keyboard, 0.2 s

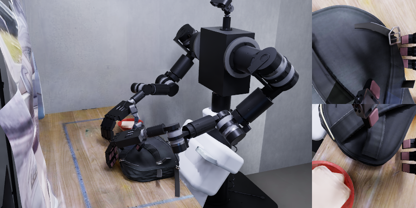R -172 843 1822, 27 47 -84, -79 60 7, 99, tips -32 87 166, 24 191 212, 18 216 187, 19 236 157. L -122 845 1568, -13 46 88, 68 -60 42, 99, tips -29 -94 162, 16 -200 201, 10 -224 176, 11 -243 145. Camera 915, 0 34 94, 100 0 0

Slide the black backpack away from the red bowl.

R> a1 s1 x1 L> a1
